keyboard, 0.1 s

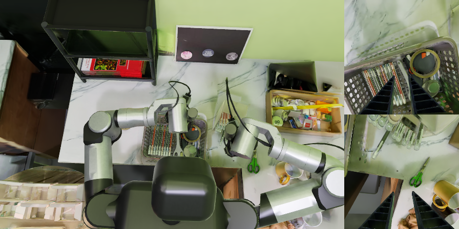R 303 1008 190, 17 98 9, 94 -19 27, 35. L 52 1066 330, 9 97 23, 93 0 -36, 27. Camera 1186, 2 94 33, 100 -2 0

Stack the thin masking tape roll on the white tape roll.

L> d6 f14 s3
